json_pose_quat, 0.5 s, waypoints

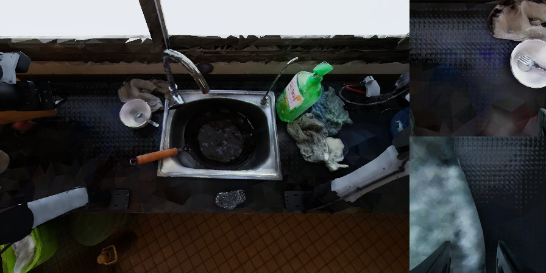R 387 -628 29, 33 12 -94, 10 -99 -9, 38. L 275 447 302, 46 1 -89, 2 -100 1, 98. Camera 30 1 725, 30 1 -95, 0 -100 -1
{"right": {"position": [0.387, -0.628, 0.029], "rotation": [0.055, -0.983, -0.040, -0.170], "gripper": 0.038}, "left": {"position": [0.275, 0.447, 0.302], "rotation": [0.000, -0.971, -0.011, -0.237], "gripper": 0.098}}

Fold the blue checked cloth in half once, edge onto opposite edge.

{"right": {"position": [0.384, -0.622, 0.020], "rotation": [0.056, -0.984, -0.044, -0.161], "gripper": 0.025}}
